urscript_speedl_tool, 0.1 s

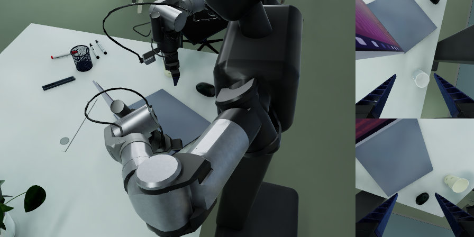R -27 867 962, -2 100 3, -23 -3 97, 102. L -58 842 568, 20 89 41, 97 -23 1, 103. Camera 1047, 0 76 65, 100 0 0

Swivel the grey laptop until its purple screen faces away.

speedl(in_tool([0.189, -0.044, -0.084, -0.03, 0.21, -0.97]), a=5) # right
rq_move(11) # right
speedl(in_tool([0.044, -0.055, 0.013, 0.21, 0.96, -0.24]), a=5) # left
rq_move(0) # left
